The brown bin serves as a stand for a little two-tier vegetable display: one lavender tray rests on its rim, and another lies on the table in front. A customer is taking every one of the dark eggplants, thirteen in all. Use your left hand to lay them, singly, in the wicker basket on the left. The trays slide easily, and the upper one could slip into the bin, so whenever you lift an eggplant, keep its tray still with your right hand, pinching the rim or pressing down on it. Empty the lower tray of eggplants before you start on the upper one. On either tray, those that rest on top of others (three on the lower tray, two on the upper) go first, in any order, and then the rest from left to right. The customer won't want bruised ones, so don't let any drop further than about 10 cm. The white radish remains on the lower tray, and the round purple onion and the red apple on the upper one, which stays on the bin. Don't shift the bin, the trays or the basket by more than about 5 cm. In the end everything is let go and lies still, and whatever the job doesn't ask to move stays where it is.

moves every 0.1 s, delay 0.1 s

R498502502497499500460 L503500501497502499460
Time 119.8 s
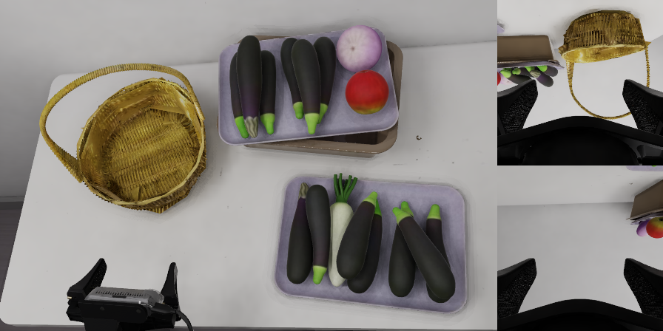C563 R578668295505527596400498506093 L430676296505540591401494508093

R495504503493497499460 L505501503495503499460
R491506507488494498460 L512500507490506497473
R487503510486492497460 L518496511489508497492
R483504515482489496460 L530494517485511496500
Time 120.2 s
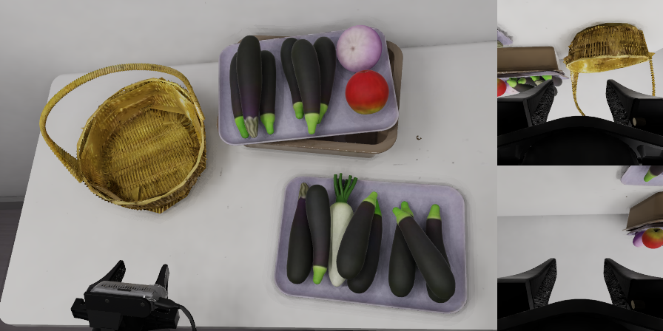C563 R576672296501539592400499502036 L433679296510551585401496514059

R481506519479487495464 L539496520481513496500
R478509524476483494480 L542498520480512496500
R485505518485487496500 L539498517486507499500
R483508518483484496500 L547502518485507501500
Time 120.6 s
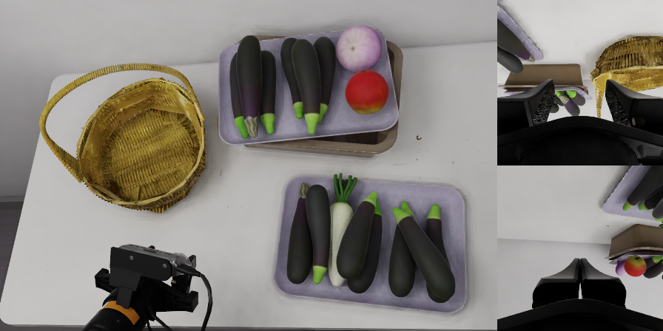C563 R570675302491561579401502486000 L445679300523569568404504528059

R482515520480479497500 L564506520483506503500
R478519525477474497500 L578509522482506505500
R479520527479469498500 L580511519485503506500
R481521527481467500500 L577513516487501507500
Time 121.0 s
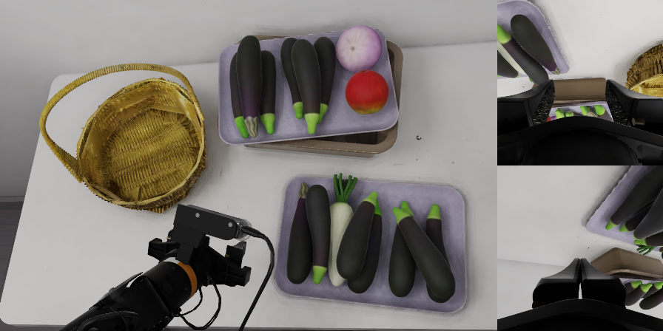C563 R565681309475579556407498463000 L467683306522583551406503535059

R483523526484465502500 L568513512491499507500
R484524525486464504500 L561512510493498506500
R485524524489464506500 L550511507495498506500
R486524523491465507500 L543509505497498505500
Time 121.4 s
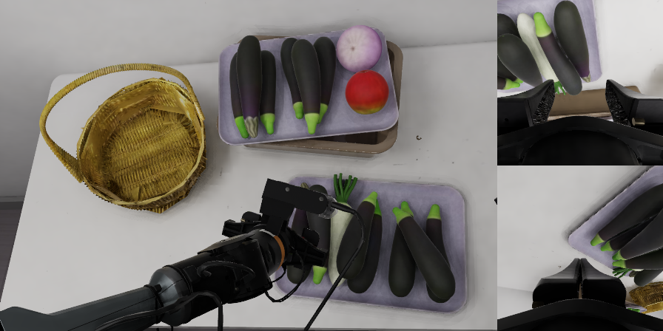C563 R560690319457586527428485432000 L488687310515589544406498535059

R487523519493468508500 L532507503498498504500
R487522516494470509500 L525505501498498502500
R486523512496474509500 L514503500
R484524508497478509500 L508501499
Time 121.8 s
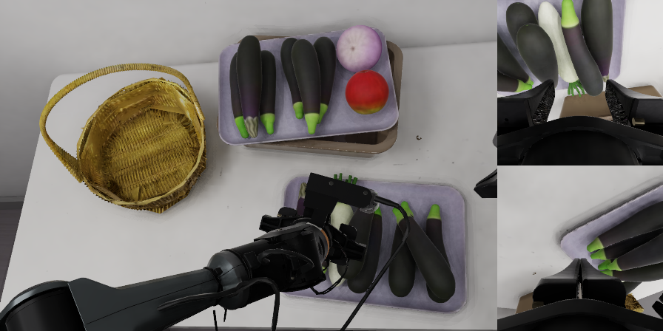C563 R557699326443582505454474415000 L497689311511590542406495534059

R482524502498486506500 L504501499
R481523498499493503500 L503500499
R485519498500497502500 L504500498
R492517500 L503500498
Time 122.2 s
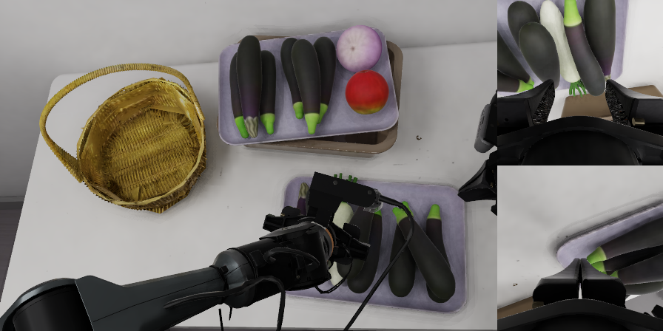C563 R552707327440580497466471411000 L497689310511590542406495534059

R496511499 L503500499
R498506498
R498502498
R497501498
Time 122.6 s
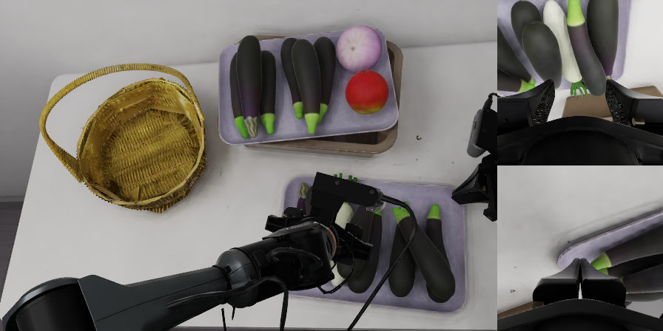C563 R552709327440580498465471411000 L498689310511590542406496533059

R497501498
R498501498
R498501498
R499501498
R499501499
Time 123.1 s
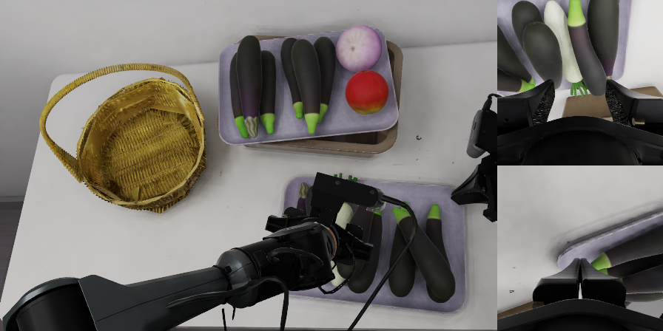C563 R551709327439580498466471411000 L498689310511590542406496533059

hold
hold
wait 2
R496502502 L510504500
R492505505 L521509500
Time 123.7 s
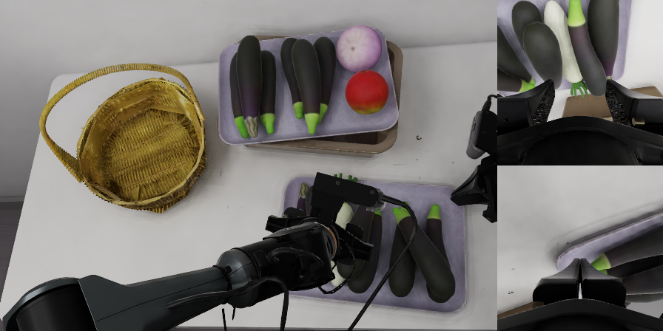C563 R551710326439579497466470411000 L500690310510590541406496533059

R492508504 L530512497
R494509505 L534512494
R497508506 L524521498
R499508506 L513530502
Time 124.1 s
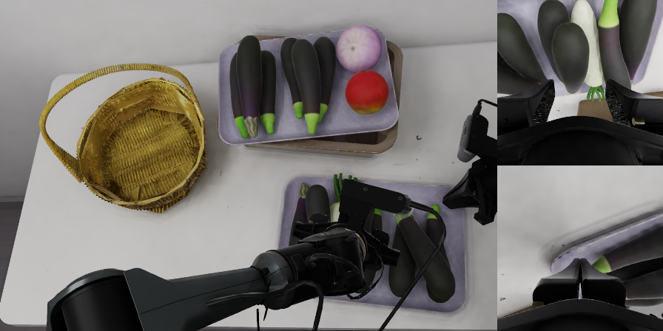C563 R548713326439579496467469411000 L509695308511591541406496533059

R501508505 L504530505
R502507505 L502526505
R502504504 L500515504
R502502504 L499508503
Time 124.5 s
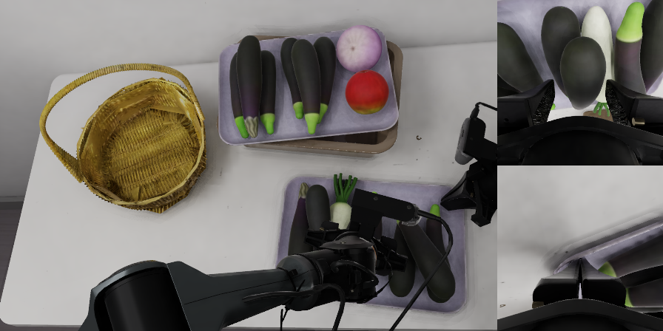C563 R548715327439579496467470411000 L510704309510590542406495533059

R502501504 L498503502
R502501504 L498501501
R502501504 L498501501
R502501504 L498502501
R502501504 L498501501
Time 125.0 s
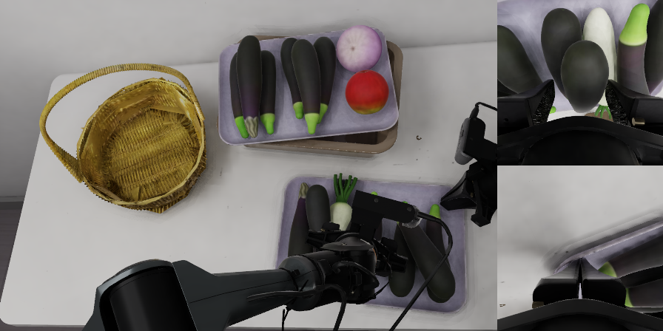C563 R548715327439579496467470411000 L510704309510590542406495533059

R502501503 L498500501
R502501503
R502501503
R501501503
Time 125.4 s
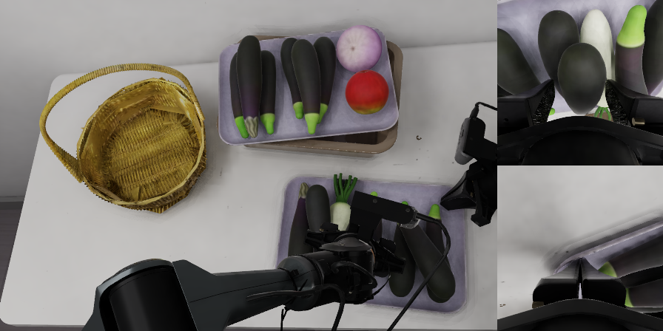C563 R548715327439579496467470411000 L510704309510590542406495534059

R501501502
hold
hold
L500499500500500499464
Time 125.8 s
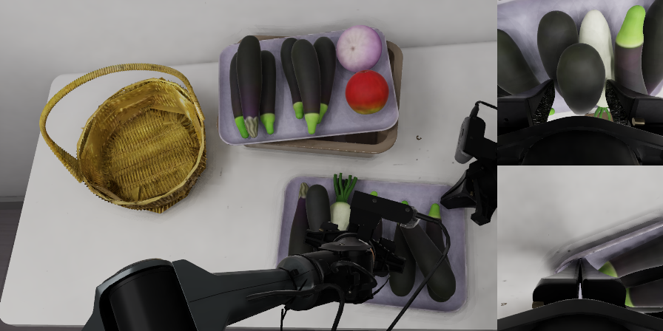C563 R548715327439579496467470410000 L510704309510590542406495534059

L500499500500500499464
L501499500500500499479
L501499500500500500484
L501499500500500500484
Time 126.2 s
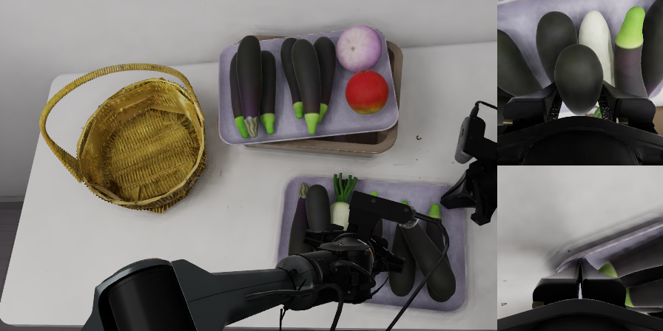C563 R548715327439579496467470410000 L510705309510590542406496533039

L501499501500500500485
L501490500
L501481499
L492468498500499501490
L481460496500497502490
L460458497500493504490
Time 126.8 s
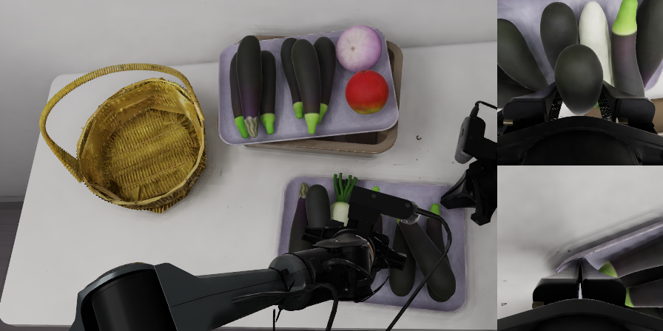C563 R548715327439579496467470410000 L509696309512590542406496533039

L442460497500490506490
L426467499499488508490
L419472501499486509490
L416478505500486509490
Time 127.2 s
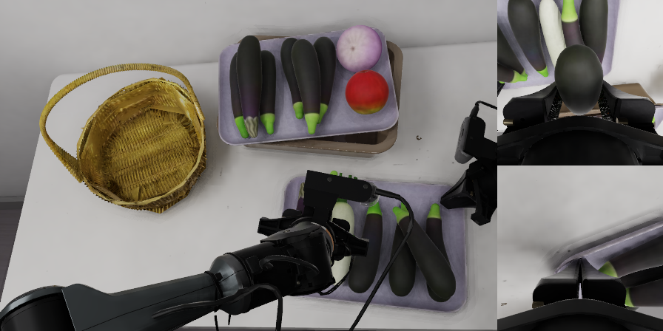C563 R548715327439579496467470410000 L485680311500589545402491519039

L415482508500486509490
L415489514500487510490
L416493520501488510490
L419500528500489511490
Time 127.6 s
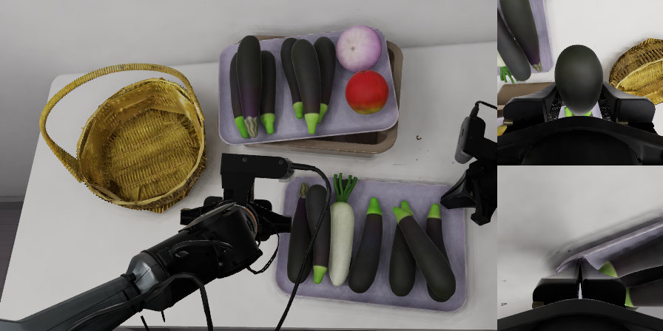C563 R548715327439579496467470410000 L461676316487588545401483504039

L422505535500491511490
L427511541499493510490
L430517544499494509490
L434524545498495508490
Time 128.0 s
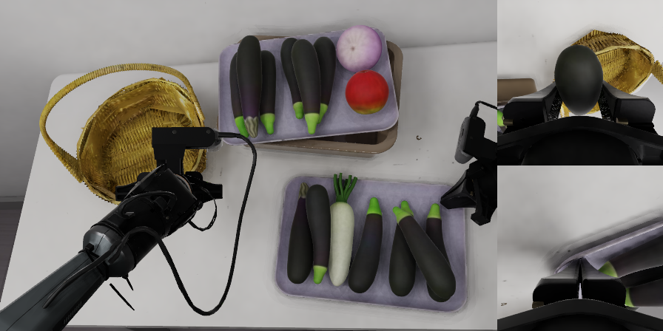C563 R548715327439579496467470410000 L435678329472586542404473492039

L437526546499496508490
L444529542499497506490
L450532537499497505490
L459533530499498504490
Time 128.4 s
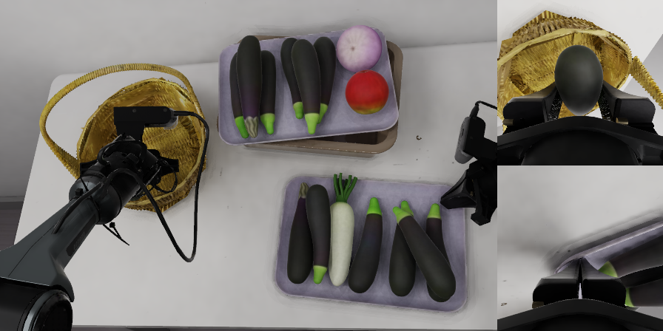C563 R548715327439579496467470410000 L415688342463585538407466486039

L466533524500499503490
L474530518500499502490
L480527515
L486526512500499501490
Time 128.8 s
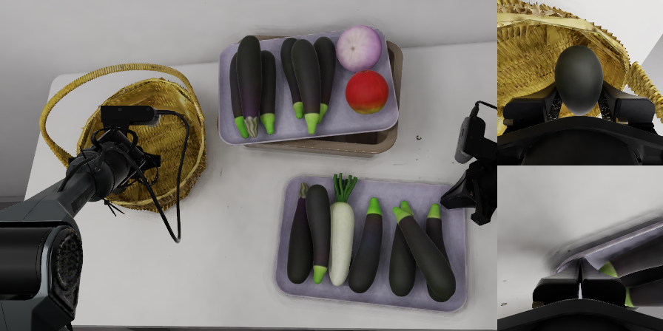C563 R548715327439579496467470410000 L404699349460584537409462485039

L489526511
L494523509
L498519507
L500512505
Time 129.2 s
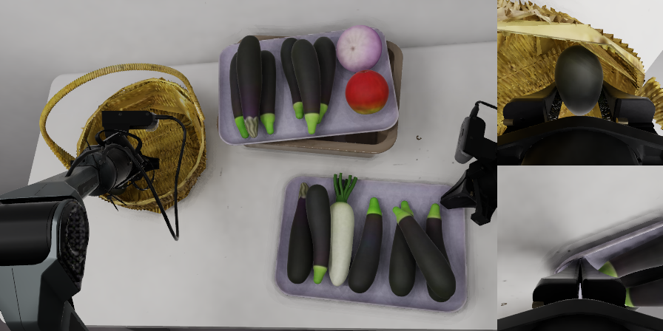C563 R548715327439579496467470410000 L402706351459583537409462485039

L500506504
L500503503
L500503503
L500503502
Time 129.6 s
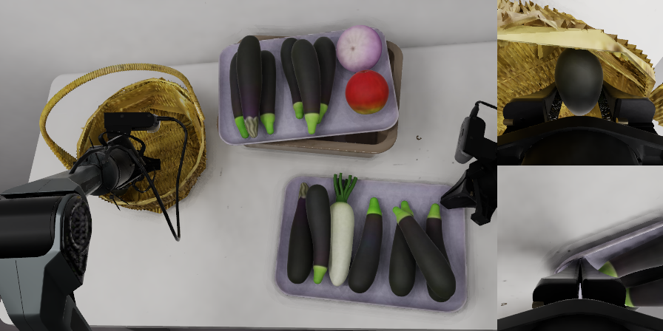C563 R548715327439579496467470410000 L402707351459583537409462485039

L500502502
L500502501
hold
hold
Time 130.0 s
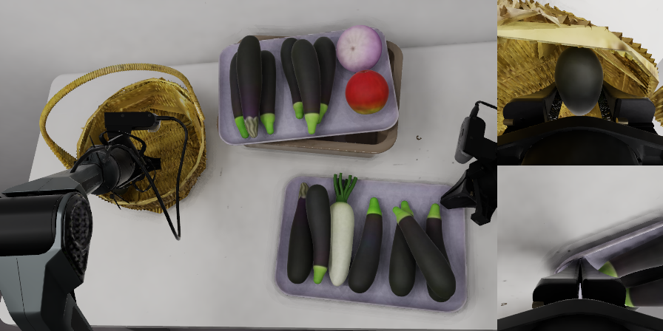C563 R548715327439579496467470410000 L402707351459583537409462485039

hold
hold
hold
L500499500500500500514
L500499500500500500514
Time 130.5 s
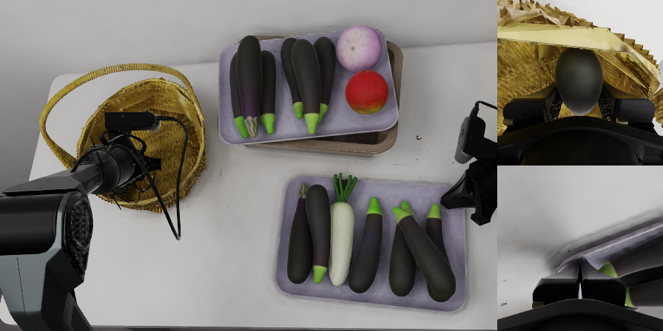C563 R548715327439579496467470410000 L402707351459583537409462485042

L500493499500500500510
L500487496
L503479493
L507473490
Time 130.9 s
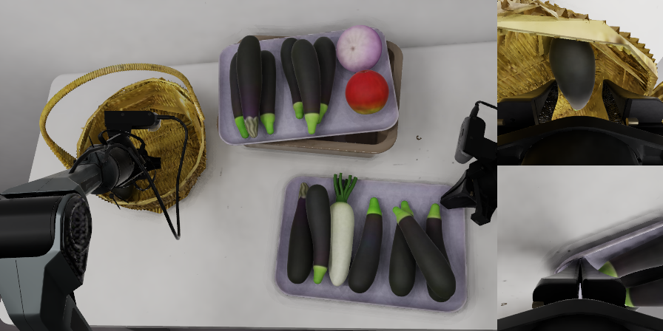C563 R548715327439579496467470410000 L403704352460583538408463486051

L517468483501498498500
L528466478501497497500
L548464473501496494500
L561464469501496492500
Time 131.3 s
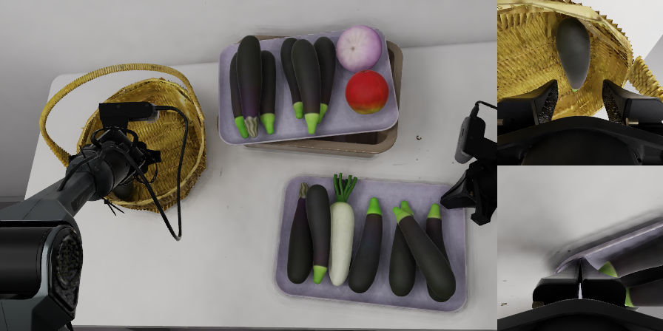C563 R548715327439579496467470410000 L411692348461583540408466482051

L573470466500496490500
L579476464500495490500
L582486462499494489500
L583492463500494489500
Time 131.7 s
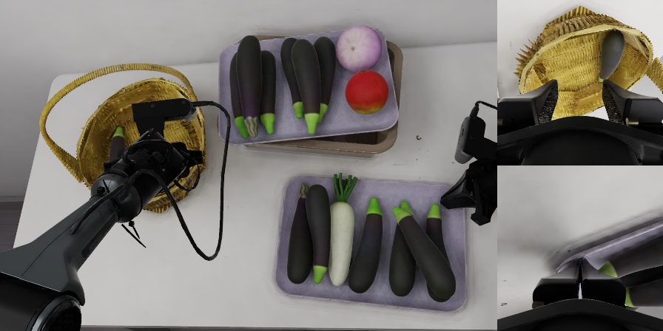C563 R548715327439579496467470410000 L436683337469586540405476478051

L584497465500494489500
L584500466500494489500
L583504466499494490500
L582508465498495491500
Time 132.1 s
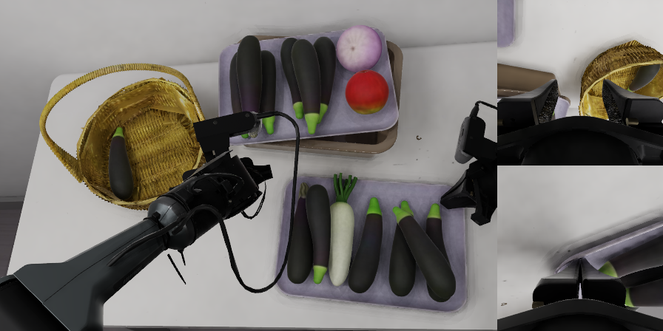C563 R548715327439579496467470410000 L469682325479589541404490474051

L582510464498495491500
L582510464499495491500
L581510463499495491500
L580510463499495491500
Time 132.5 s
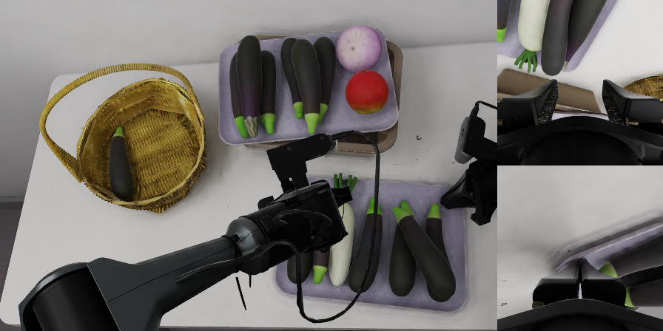C563 R548715327439579496467470410000 L497685314488591540405501470051

L576510465499495492500
L573510466499496492500
L563509469499496493500
L556508472499497494500
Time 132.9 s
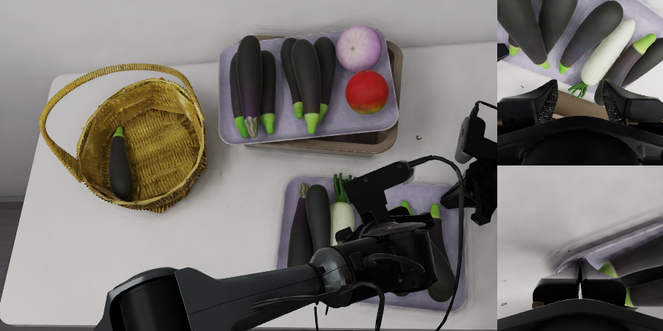C563 R548715327439579496467470410000 L520688305496591541406510467051

L545507476499497496500
L537506479500497497500
L526505483
L519504486499498499500
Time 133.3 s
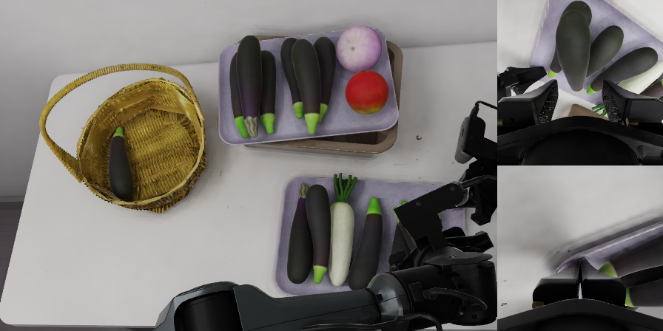C563 R548715327439579496467470410000 L535690299500591541408516465051

L509502491
L502502493
L498502494
L497502495
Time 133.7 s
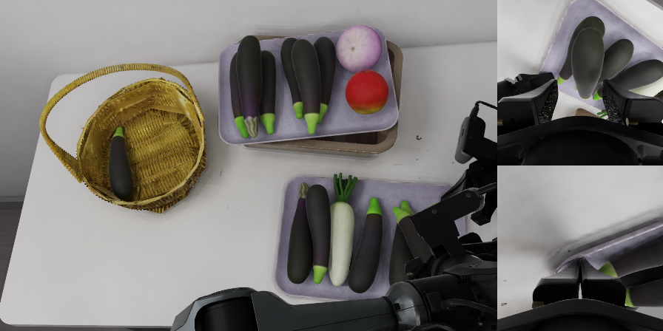C563 R548715327439579496467470410000 L537690298501591541408518464051

L497502494
L497502494
L498502495
L499501497
hold
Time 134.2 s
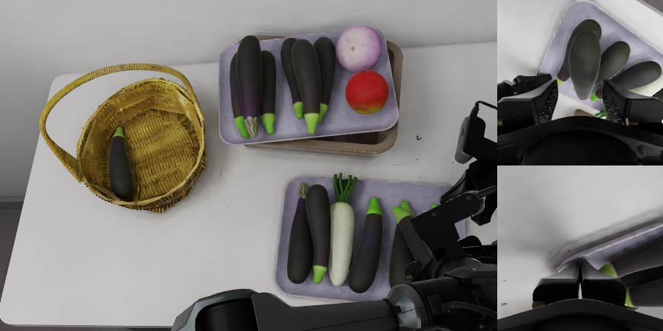C563 R548715327439579496467470410000 L537690296500591540408516464051

hold
hold
hold
L500510507500501500505
L501520513500501500505
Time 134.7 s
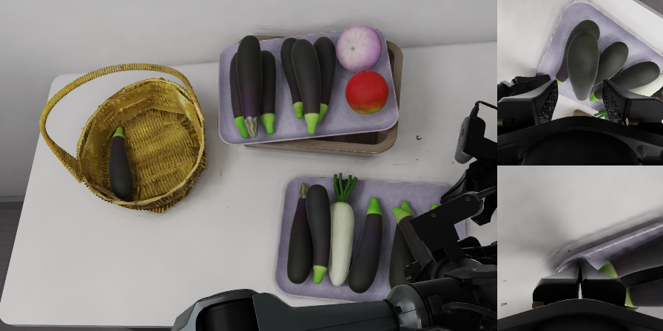C563 R548715327439579496467470410000 L537692296499592540408515464054

L501528514
L501532514
L500528512
L500522511
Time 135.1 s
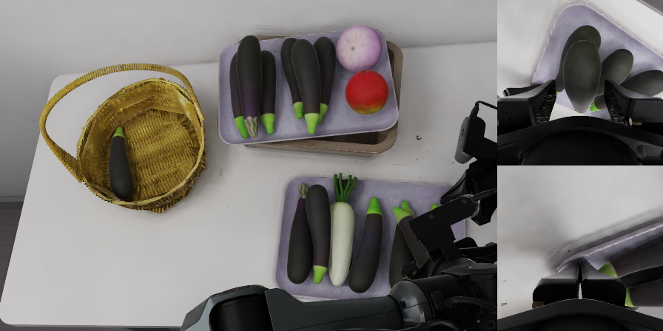C563 R548715327439579496467470410000 L537700298499592539408514464055

L499512509
L499505508
L499501507
L499501507
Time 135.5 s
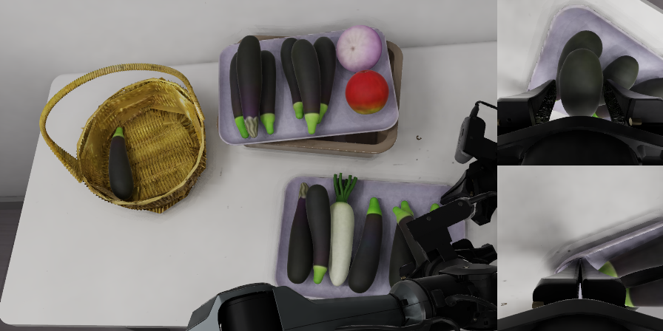C563 R548715327439579496467470410000 L537703299499592539408514464055

L499501507
L499501507
L499501505
L499501503
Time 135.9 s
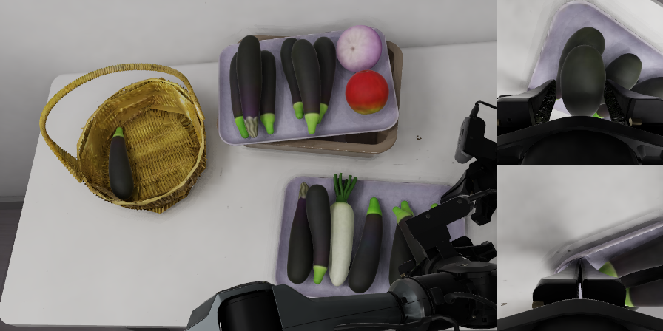C563 R548715327439579496467470410000 L537703300500592540408515464055

hold
hold
hold
hold
L500500500500499500467
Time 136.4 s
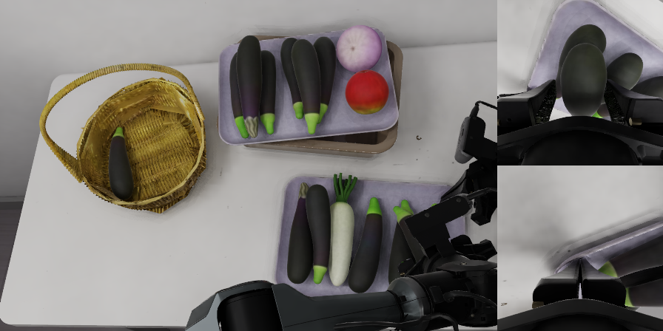C563 R548715327439579496467470410000 L537703301500592540408515464055

L500500500500499500467
L500500500500500500480
L500499500500500500486
L500500499500500500486
